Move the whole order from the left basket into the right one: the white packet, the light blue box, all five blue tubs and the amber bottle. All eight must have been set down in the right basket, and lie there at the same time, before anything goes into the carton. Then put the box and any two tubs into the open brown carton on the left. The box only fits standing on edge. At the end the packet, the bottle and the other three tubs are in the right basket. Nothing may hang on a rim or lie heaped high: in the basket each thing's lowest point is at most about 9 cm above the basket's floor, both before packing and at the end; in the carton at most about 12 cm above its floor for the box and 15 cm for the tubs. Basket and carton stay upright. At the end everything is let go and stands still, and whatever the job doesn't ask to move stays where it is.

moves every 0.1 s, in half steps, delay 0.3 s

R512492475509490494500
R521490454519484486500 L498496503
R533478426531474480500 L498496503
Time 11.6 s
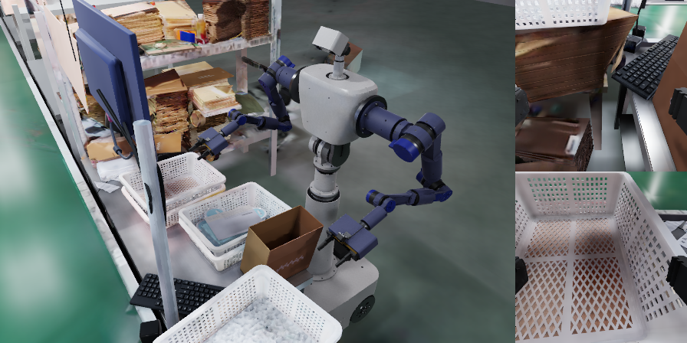C534 R422741642422538450444497583082e534747733 L557739475421535449446500584082e685734561

R543468404538466475500
R552466398539464481500
R559468395539464485500
R568480399538464490500
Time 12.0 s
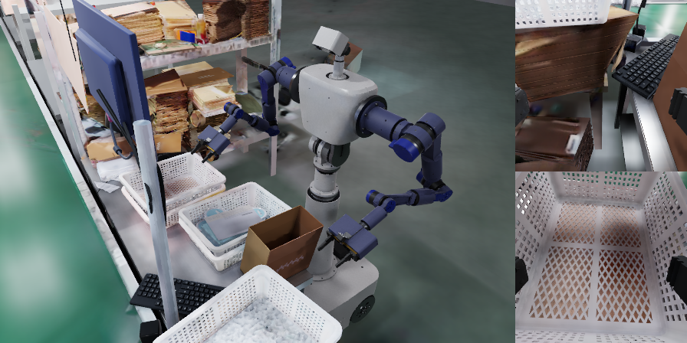C534 R431737626441560446428490569082e512749720 L557739475421535449446500584082e685734561

R571480401536466493500
R581490408533468501500
R586498411533468508500
R593510418533470512500
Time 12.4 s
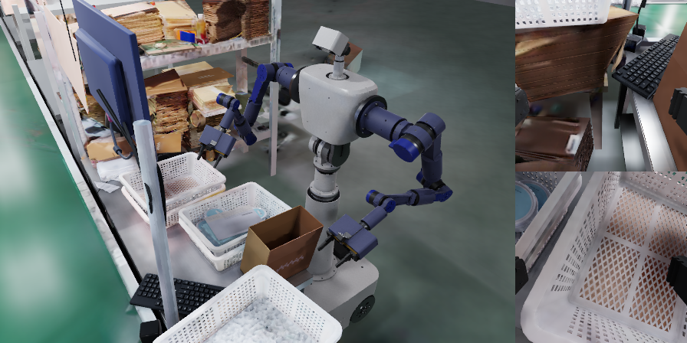C534 R446732604460579453411480541082e485745691 L557739475421535449446500584082e685734561

R597512420527472518500
R603520429524472521500
R604526435522472524500
R604528438521474526500
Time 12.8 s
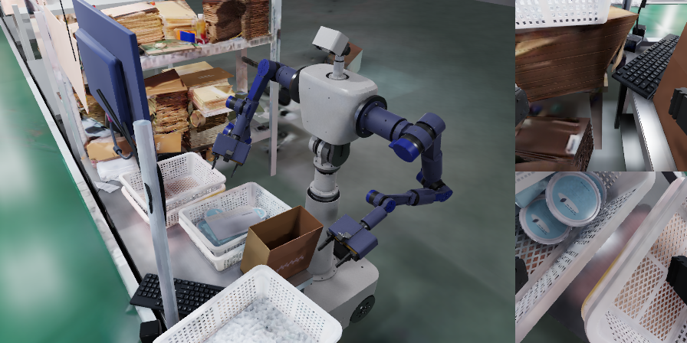C534 R469734584461585465408462510082e482736666 L557739475421535449446500584082e685734561

R609530438523472527500
R607528437523472527500
R604528438521474526500
R583522452517480521500
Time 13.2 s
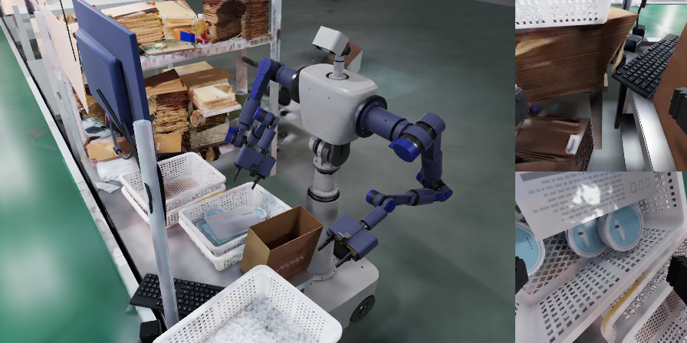C534 R492740570450581469419444483082e489731651 L557739475421535449446500584082e685734561

R563520463513486516500
R532510481507494507500
R508504496
R499504502
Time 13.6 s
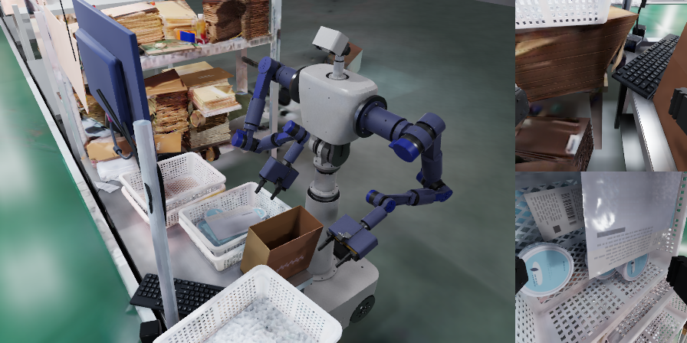C534 R509743560443576470432435465082e496727641 L557739475421535449446500584082e685734561

R499506502
R499506502
R499504502
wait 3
R483520493495500504486
R467538485490500508486
R459550482489500509476
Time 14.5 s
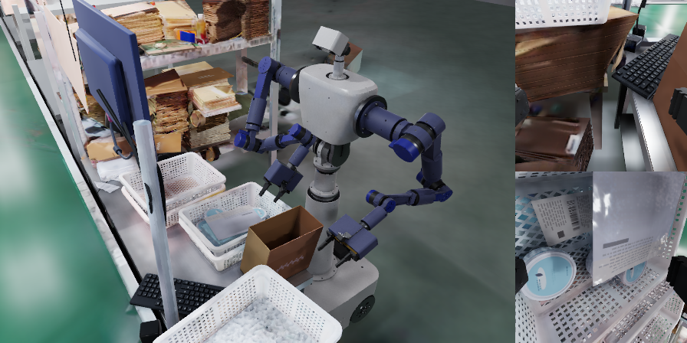C534 R509744560442576470433435465079e497727641 L557739475421535449446500584082e685734561

R456556480488498511481
R457550481491498506485
R462544482495500504490
R468536483499502502494
